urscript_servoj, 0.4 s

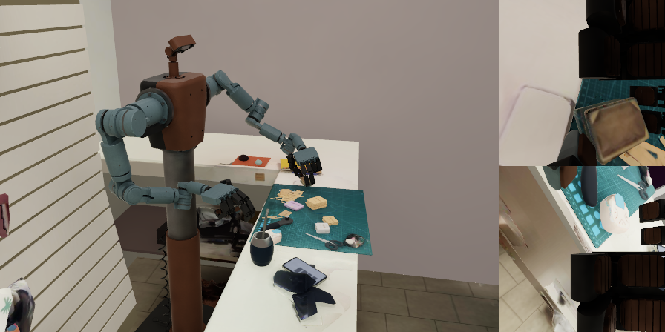R joints 93 -100 28 62 -99 -90 -63, 376 -213 88, 31 19 -93, -66 75 -6, 83, tips -75 -61 116, -96 -156 118, -74 -170 114, -14 -81 61, 6 -92 53. L joints -123 -56 -52 42 -142 -62 -50, 502 319 43, 10 18 -98, 77 -64 -4, 50, tips -67 76 105, -84 143 115, -58 149 113, -12 82 61, 8 92 53. Camera 949 -1674 855, -32 88 -34, 94 35 0
servoj([1.6284, -1.7503, 0.4868, 1.0783, -1.7281, -1.5714, -1.1038]) # right
rq_move(109) # right
set_thumb([-0.075, -0.061, 0.116]) # right
set_index([-0.096, -0.156, 0.118]) # right
set_middle([-0.074, -0.170, 0.114]) # right
set_ring([-0.014, -0.081, 0.061]) # right
set_little([0.006, -0.092, 0.053]) # right
servoj([-2.1466, -0.9807, -0.9020, 0.7371, -2.4819, -1.0833, -0.8751]) # left
rq_move(168) # left
set_thumb([-0.067, 0.076, 0.105]) # left
set_index([-0.084, 0.143, 0.115]) # left
set_middle([-0.058, 0.149, 0.113]) # left
set_ring([-0.012, 0.082, 0.061]) # left
set_little([0.008, 0.092, 0.053]) # left

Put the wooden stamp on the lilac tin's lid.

rq_move(105) # right
set_thumb([-0.074, -0.062, 0.116]) # right
set_ring([-0.014, -0.082, 0.062]) # right
servoj([-2.1475, -0.9300, -0.8893, 0.8482, -2.4794, -1.0301, -0.9528]) # left
rq_move(188) # left
